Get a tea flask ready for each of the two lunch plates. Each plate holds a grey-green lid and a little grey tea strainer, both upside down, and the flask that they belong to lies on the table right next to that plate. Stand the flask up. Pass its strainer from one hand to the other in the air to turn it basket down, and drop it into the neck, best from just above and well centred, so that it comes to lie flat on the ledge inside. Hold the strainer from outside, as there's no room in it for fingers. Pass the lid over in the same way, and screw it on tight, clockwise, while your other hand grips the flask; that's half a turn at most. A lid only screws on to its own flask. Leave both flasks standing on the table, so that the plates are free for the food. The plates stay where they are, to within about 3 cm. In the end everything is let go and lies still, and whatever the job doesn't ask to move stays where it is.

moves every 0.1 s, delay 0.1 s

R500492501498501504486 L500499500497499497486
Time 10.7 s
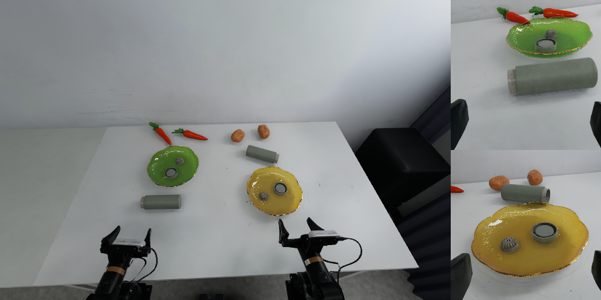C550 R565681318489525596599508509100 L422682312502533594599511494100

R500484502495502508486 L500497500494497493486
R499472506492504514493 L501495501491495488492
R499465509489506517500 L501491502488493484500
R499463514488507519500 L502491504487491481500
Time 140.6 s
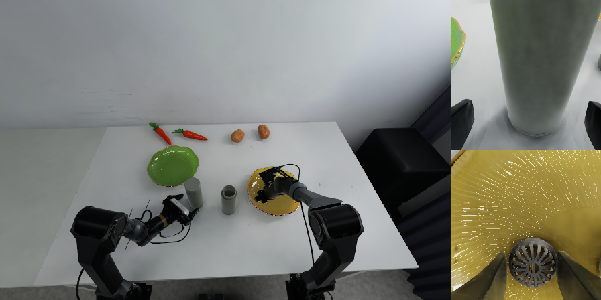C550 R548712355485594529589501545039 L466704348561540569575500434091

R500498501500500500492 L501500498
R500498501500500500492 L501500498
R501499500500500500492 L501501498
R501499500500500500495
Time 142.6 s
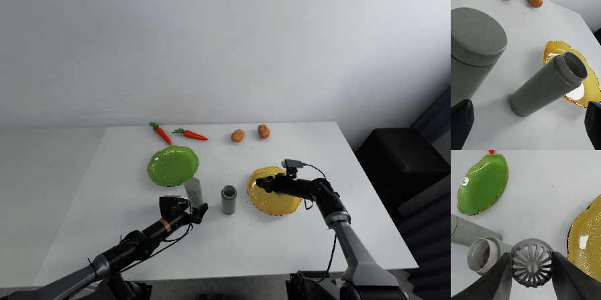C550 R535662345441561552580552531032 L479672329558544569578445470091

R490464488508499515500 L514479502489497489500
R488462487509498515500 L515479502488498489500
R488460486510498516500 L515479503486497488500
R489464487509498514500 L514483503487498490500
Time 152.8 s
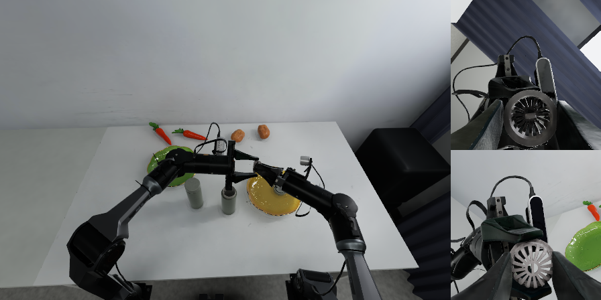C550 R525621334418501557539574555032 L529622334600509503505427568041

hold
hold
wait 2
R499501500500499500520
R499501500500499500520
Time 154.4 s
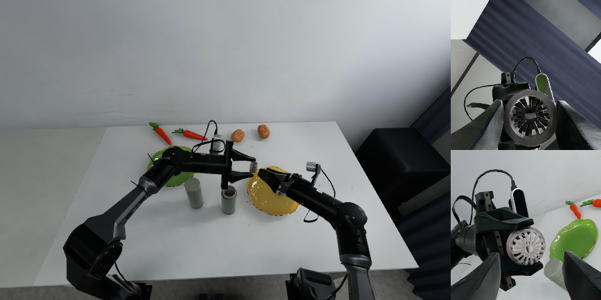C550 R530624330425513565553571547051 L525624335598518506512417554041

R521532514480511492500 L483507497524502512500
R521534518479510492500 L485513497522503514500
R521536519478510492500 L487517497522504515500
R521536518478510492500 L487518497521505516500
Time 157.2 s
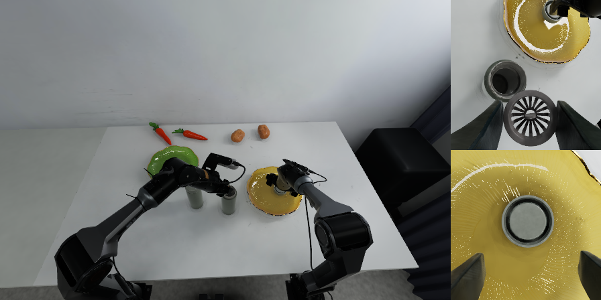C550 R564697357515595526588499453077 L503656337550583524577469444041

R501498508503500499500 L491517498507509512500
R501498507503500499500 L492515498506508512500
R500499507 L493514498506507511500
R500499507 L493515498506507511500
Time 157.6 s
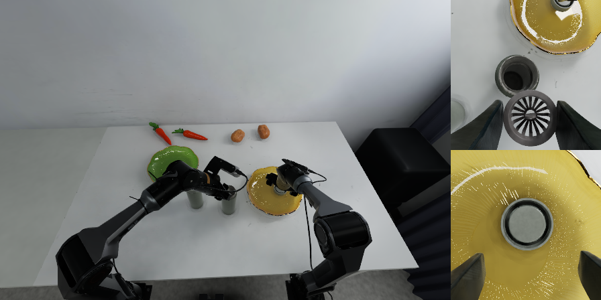C550 R564697358516595527588498452077 L501659337542587527574484434041

R500499507 L492516498505507511500
R501499507 L492515499505507511500
R501499506 L493515499505507511500
R500499505 L494513498503505509500
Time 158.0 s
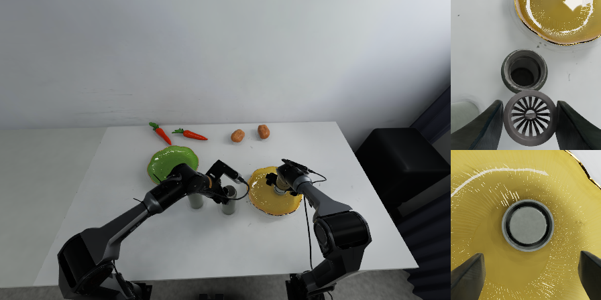C550 R564697358516595527588499452077 L499662337537588529570494429041

R500499505 L494511498501503506500
R500499504 L495509498500502504500
R501499505 L496507497500502503500
R501499505 L496506498500501503500
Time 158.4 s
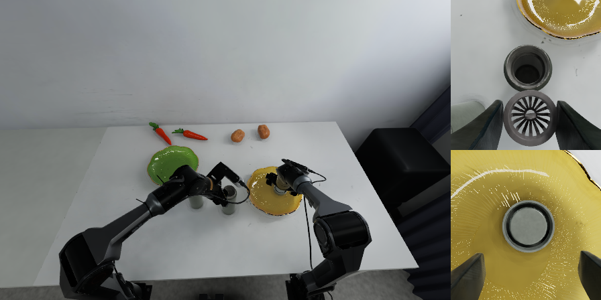C550 R564697358516595527588499452077 L499663337534589529568498427041

R501499504 L497506498
R500499504 L497505498
R500499504 L497505498
R501498504 L497505498
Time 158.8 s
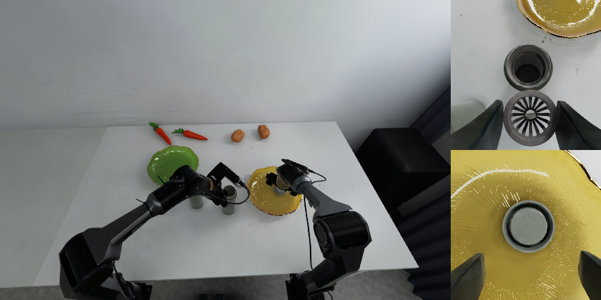C550 R564697358516595527588499452077 L499663337533590529568499427041

R501499504 L497505498
R501499504 L497505498
R501499504 L497505498
R500499504 L498504499
R501499504 L499502499
R501499504
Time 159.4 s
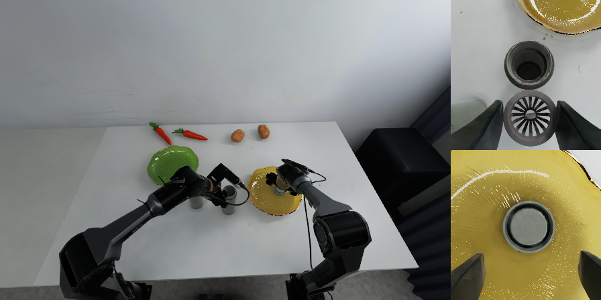C550 R564697358516595528588499453077 L498664336532590529568500426041

R500499503
R501499503
R501499503
R500499503
R500499503
R501499503
R501499503
R500499503
R500499503
R501499503
R500499503
R502509506 L508502507
R504519510 L516504515
R506524511 L521506520
R507524508 L521505519
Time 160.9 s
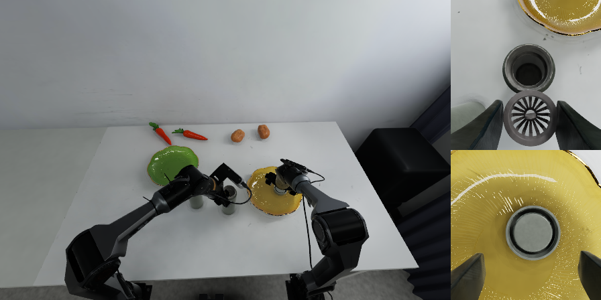C550 R564700361516594529588499453077 L500667339531591528568500426041

R507520505501501499500 L517504517
R506517503 L515501514
R505515503 L511501511
R505513502 L507501508
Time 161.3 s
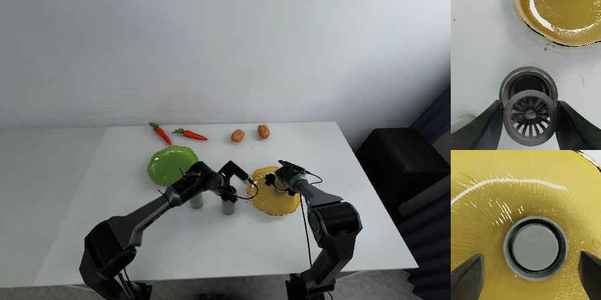C550 R565706363517594530588499453077 L505670343530591527568500426041

R505512502 L505501506
R505511501 L505500506502499497500
R505511501 L505502506
R505511500 L504504505
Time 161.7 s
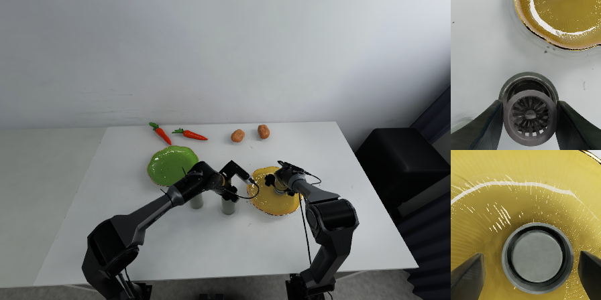C550 R566709364517594530588500453077 L506671344530591528568500426041

R504510500 L504503505
R504507499 L503501504
R503505498 L503500504
R503503497 L503499504
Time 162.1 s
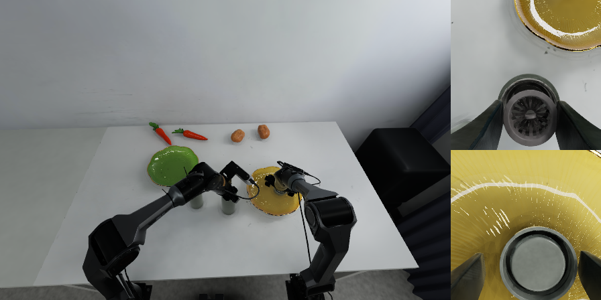C550 R566711365517594530588500453077 L506672344530591528568500426041

R503503497 L503499504
R503503497 L503499504
R503503497 L503498504
R503503498 L503498504
R502502498 L503498504
R501501499 L503498503
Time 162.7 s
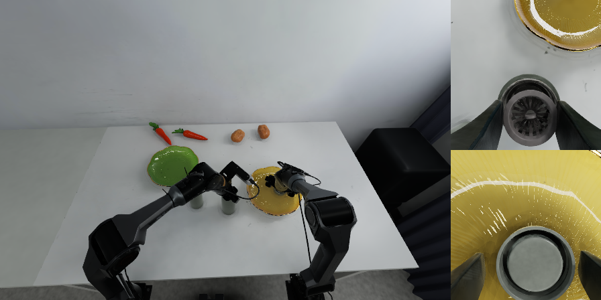C550 R566712365517594530588499452077 L506673344530591528568500426041

L503498504
L502498503
L502498503
L502498503
L502498503
L502498503
L502498503
L501498502
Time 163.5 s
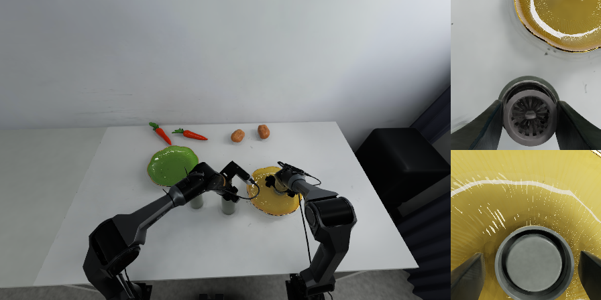C550 R566712365517594530588499452077 L507673345531591528568500426041

L501499502
hold
hold
hold
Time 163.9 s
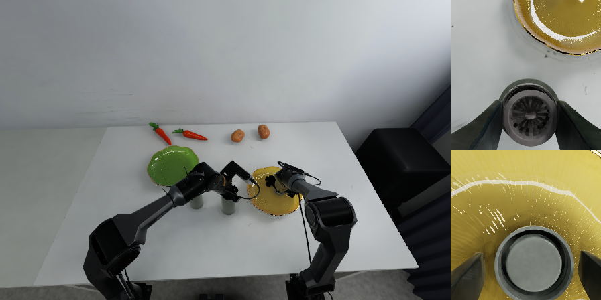C550 R567712365517594530588499452077 L507673345531590529568500426041

L500499501
L501500502
hold
L501499502
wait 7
R500500500500500499460 L499499500500500500514
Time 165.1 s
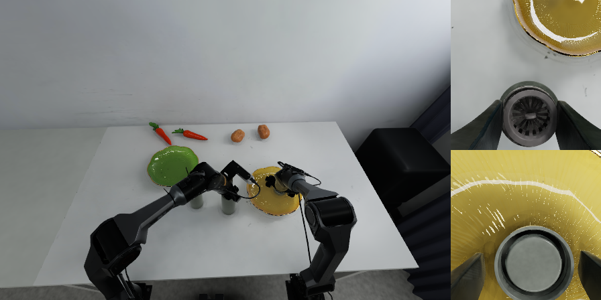C550 R567712365517594530588499452077 L507673345532590529568500426041

R500500500500500499460 L499499500500500500513
R500500500500500500460 L499499500500500500508
R499501499500500500460
R499500500500500500460
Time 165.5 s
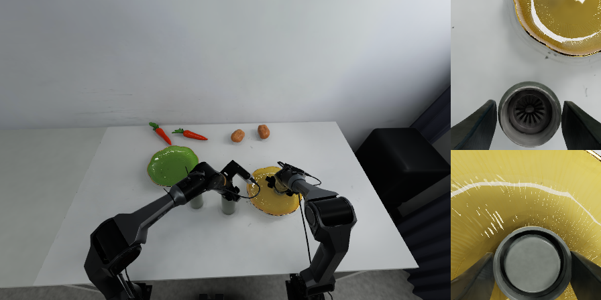C550 R567712365518594530588499452060 L507673346531590529568500427052

R499500500500500500460
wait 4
R498487498 L499488497499501499500
R496474497500500501490 L498475495498502498500
R485459489501502508490 L493467487494504492500
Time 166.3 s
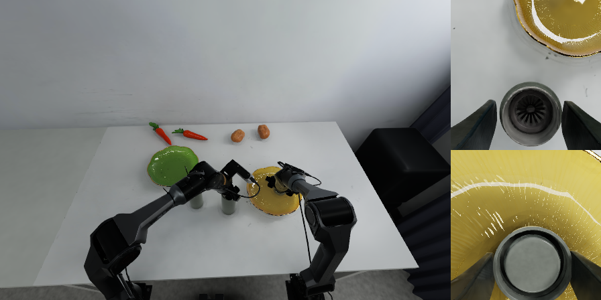C550 R567711364518594530587499452060 L507671346532590529567500426052

R473448483503503515490 L489464479491506486500
R464446479505503521490 L487463473490507481500
R461448476506503524490 L487466470489508480500
R460453474506502525490 L487470469490508479500
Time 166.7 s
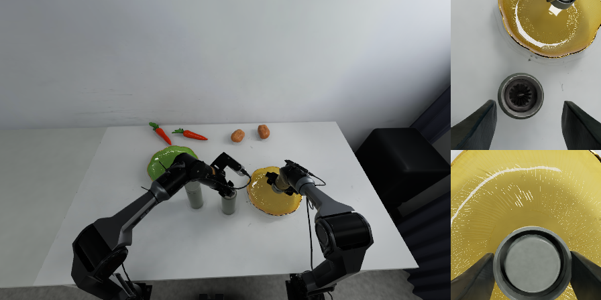C550 R559696359504595532584514448060 L504659341547586521562484424052

R461456472505501525490 L487471469491508479500
R463457472505500525490 L487470469493507478530
R463457473505499525490 L488469469495506477530
R463456473506498525490 L488469470497505476516
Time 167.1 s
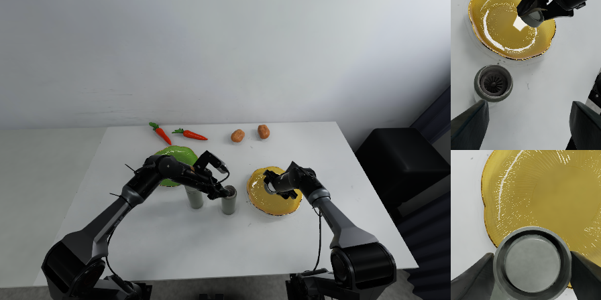C550 R547681351479590538575539447060 L500649333568573512551465422072

R463456473506497525490 L489469471498504476500
R463456473507496524490 L489470472499503476500
R463456474508495524490 L489470472500502476500
R465458476508494523490 L490472474502501477500
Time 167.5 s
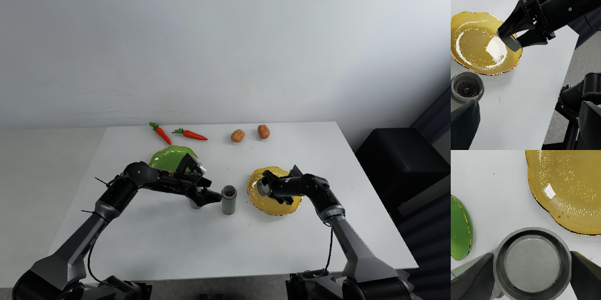C550 R536667342456579542562561451060 L496638325585552510538453420080

R467460477507493522490 L491474477502500478500
R474468481506494517490 L494479481502500483500
R475468481506494517490 L494480482503500483500
R474466480506493518490 L493480482503500483500
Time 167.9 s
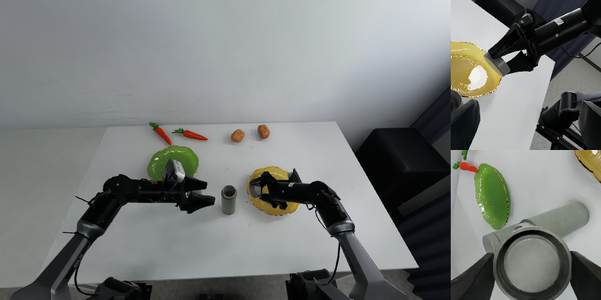C550 R527656335438565544549576457060 L494630319594532514529450419080

R476469482506493516490 L493483484503500485500
R475467481506492517490 L495485485503500487500
R474465480507491518490 L496487486502500488500
R477469481506492515490 L497491489501500491500
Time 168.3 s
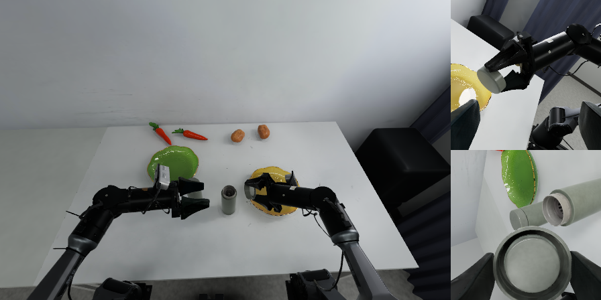C550 R521647330425551543537585463060 L492624316597517518524451416080

R475467480506491516490 L498495493500501494500
R473465477506489518490 L499498495499501497500
R477470480505490515490 L500500495
R476467479505489516490 L501500495
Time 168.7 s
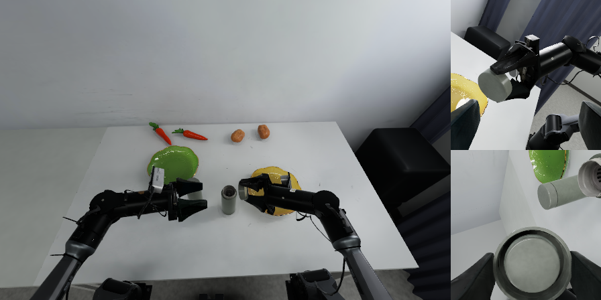C550 R515638325415536539524592468060 L491622315598511519522451415080

R476466478504488517490 L501501495
R479470480504489515490 L501501496
R481472481504490514490 L501501496
R483475483503491513490 L501501496
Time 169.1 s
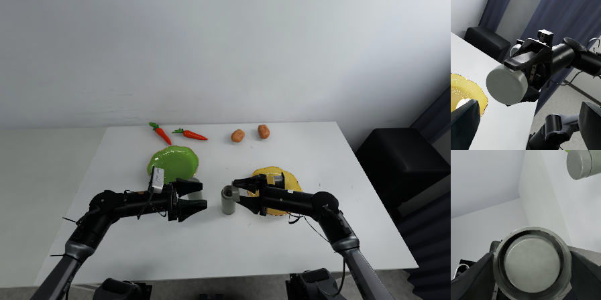C550 R509630320407522531512595471060 L491622314598511519522452415080

R485476484502491512490 L501501496
R487479486502492511490 L501501496
R489482488502493509490 L500500496
R491485490502494507490 L500500496
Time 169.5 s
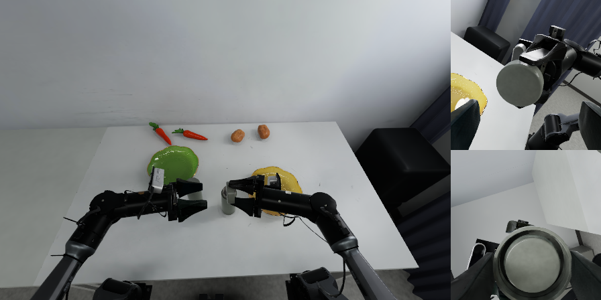C550 R505624316404511525504596473060 L491622314598511519522451416080

R492486491502494507490 L500500497
R493486491502494507490
R493486491502494507490
R493486491502494506490
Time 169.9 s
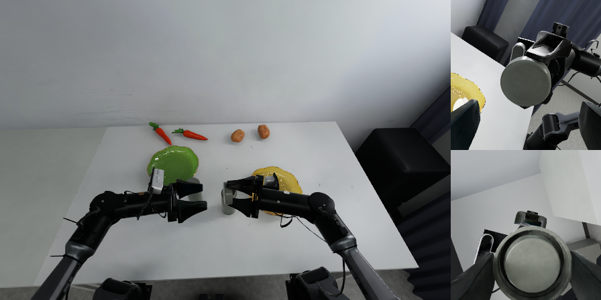C550 R503621314403506521500596473060 L491622314598511518521450416080

R494488492502495505490
R495490493502496504490
R497490494502497504490
R498491495502497503490
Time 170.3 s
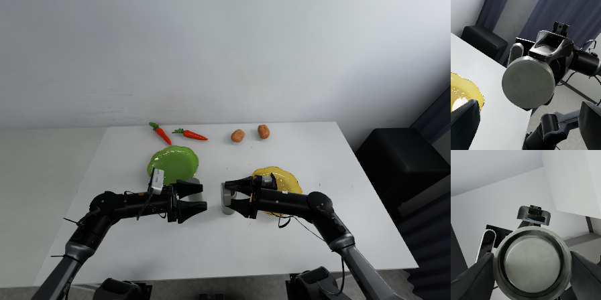C550 R502621313402504519498596472060 L491622313598511518521450416080

R498492496502498503490
R498492496502498503490
R498492496502497503490
R499492496502498503490
R498492496502498503490
R498492495502497503490
R498492495502498503490
R499492496502498503490
R499492496502498503490
R499492496502498502490
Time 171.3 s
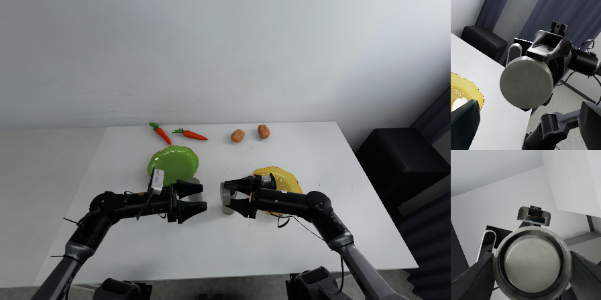C550 R502621313402504518498596471060 L491622313598510518521450416080

R498492495502497502490
R498492495502497503490
R498492495502498503490
R498492495502498502490
R499492496502498502490
R499492496502498503490
R499492496502498503490
R498492495502498502490
R498492495502498502490
R499492496502498503490
R499492496502498503490
R499492496502498502490
R498492495502498502490 L509500501
R498492495502498503490 L518500502501501500500
R499492496502498503490 L523500505
R499492496502498502490 L522500509
R499492496502498502490 L519500510500498499500
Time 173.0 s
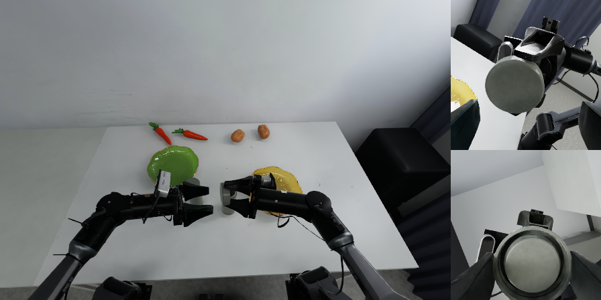C550 R502621313402504518498596471060 L496622311598510515518450415080

R499492496502498503490 L515500511
R499492496502498503490 L512498508
R499492495502498502490 L511498507502500500500
R499492495502498502490 L511498507
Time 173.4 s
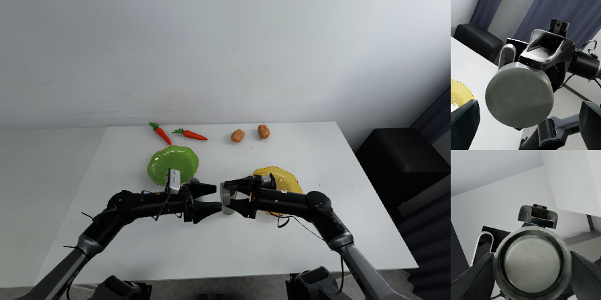C550 R502621313402504518498596471060 L501623313598510515518449416080

R499492496502498503490 L511498507
R499492496502498503490 L511498507
R498492495502498502490 L510498506
R498492494502497502490 L508498505
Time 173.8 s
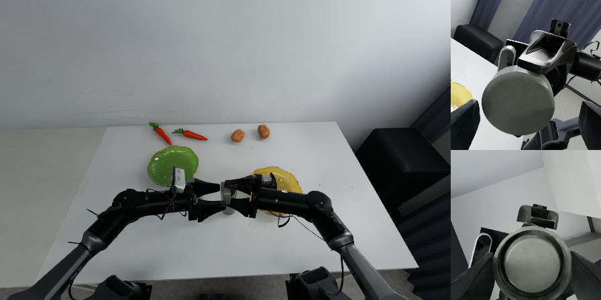C550 R502621314402504520498596471060 L503623315598510516519450415080

R497492492502496503490 L507498503
R497492491502496503490 L506498501
R496492490502495503490 L506498501
R496491490502495503490 L505498501
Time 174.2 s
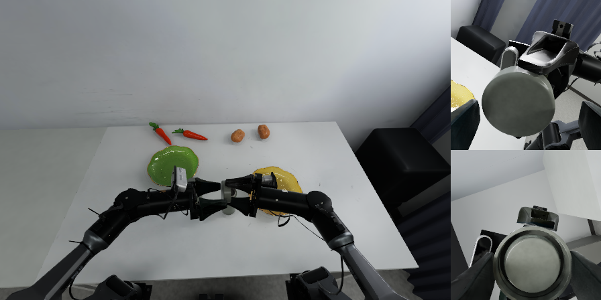C550 R502621315402504521498596471060 L504624315598510517520450415080

R496492490502495503490 L505498501
R496492490502495503490 L505498501
R496492490502495503490 L505498501
R496492490502495503490 L505498501
R496492490502495503490 L505498500
R496492489502495503490 L505498500
R496492489502495503490 L504498500
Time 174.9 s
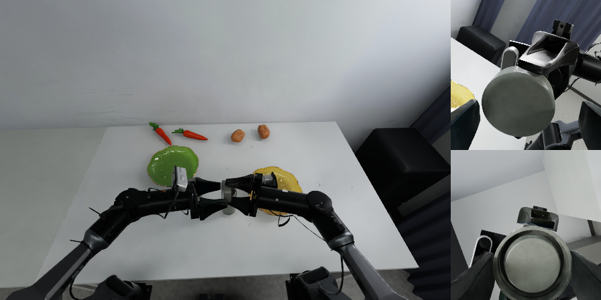C550 R503621315402504521498596472060 L504624316598510517520451415080

R495492489502495503490 L501499500500501500511
R495492489502495503490 L498499500500501500511
R495491489502494503490 L496500502500501500507
R495491488502494503490 L493501503
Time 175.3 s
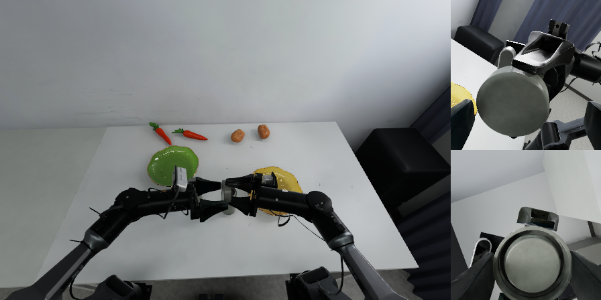C550 R503621315402504522498596471060 L504623315598510516518450415090

R496491489502495503490 L493502504
R497491491502496503490 L495502503
R498491493502497503490 L498502502
R498491494502497503490 L499502502
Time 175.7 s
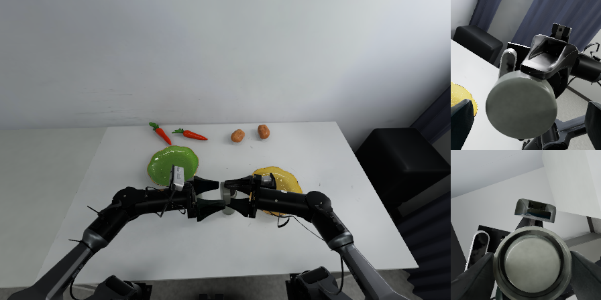C550 R502621314402504519498596471060 L503623315598509515518450415091

R498491494502497503490 L499502502
R498491494502497503490 L499502502
R498491494502497503490 L499502502
R498491494502497503490 L499502502
R499492495502498502490 L499502501
R500494497 L499502501
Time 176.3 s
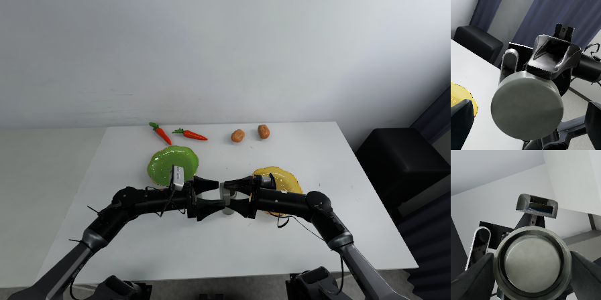C550 R502620313402502517497596471060 L502623316598509515518450415091

R500496499 L499502501
R500496499 L499502500
R500496499 L500502500
R500496499 L500502500
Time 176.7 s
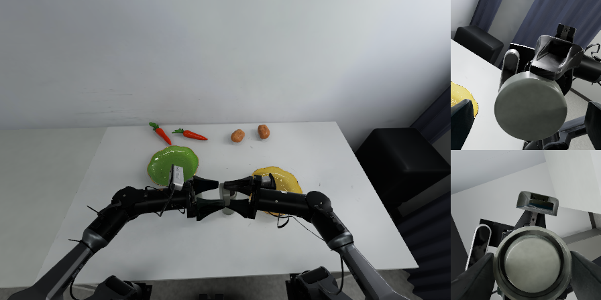C550 R502620312401502517497596472060 L502623316598509515518450415091

R500496499 L500502500
R500496499 L500502500
R500497499 L500502500
R500498500 L500502500
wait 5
L503500500500500500489
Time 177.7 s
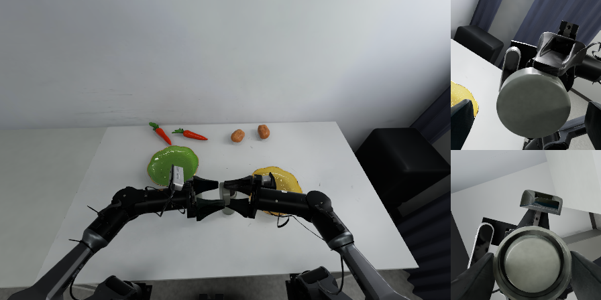C550 R502619312401501517497596472060 L502623316598510515518450415091

L506500500500500500489
L508499501500499500493
L509499502
L506498503
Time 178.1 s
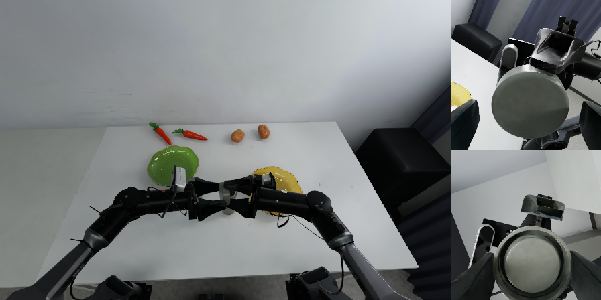C550 R502619312401501517497596473060 L504624315598510514517450415082

L503497504
L502496503
L502495502
L502495502
L501495503
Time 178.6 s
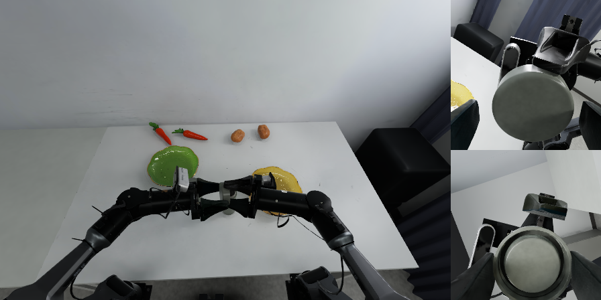C550 R502619312401501517497596473060 L505624315598511515518450415081

L501495503
L501495503
L501495503
L501495503
L501495503
L501496503
L501496501
L501497500
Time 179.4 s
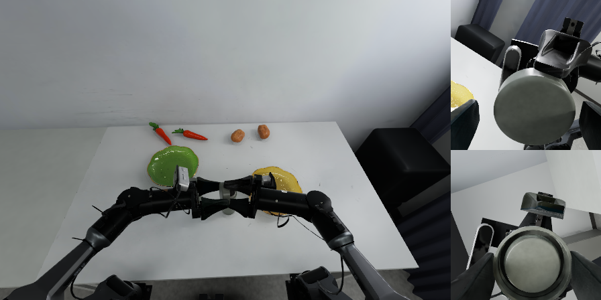C550 R502619312401501517497596473060 L505624316598511516519451415081

L500498500
L500498500
L500498500
L500498500
L500498500
L500498500
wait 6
L500500500500500500460
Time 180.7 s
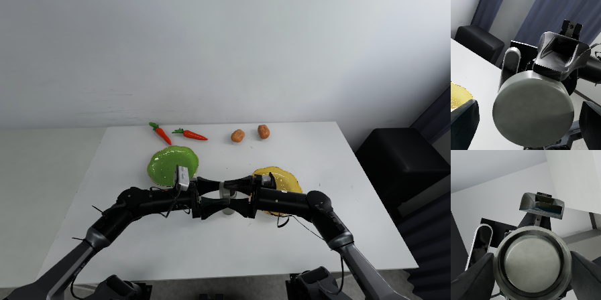C550 R502619312401501517497596473060 L505623316598510516519450415081

L500500500500500500460
L500500500500500500460
L500500501500500500460
L500500501500500500460
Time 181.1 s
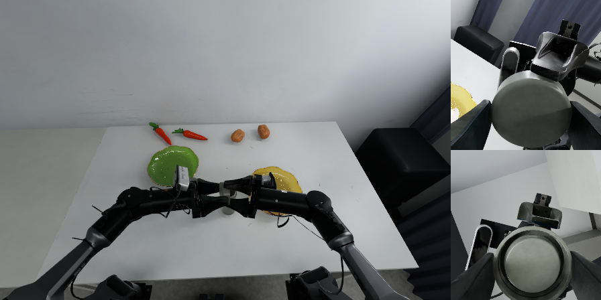C550 R502619312401501517497596473060 L505623316598510516519450415060

L500500501500500500460
hold
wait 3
R500500499500500500520
R500500499500500500520
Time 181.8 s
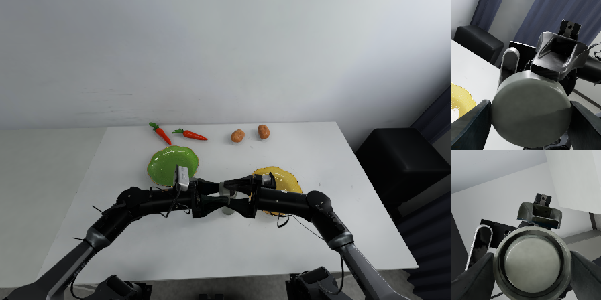C550 R502619312401501517497596473061 L505623316598510516519450415060

R500500499500500500517
hold
hold
hold
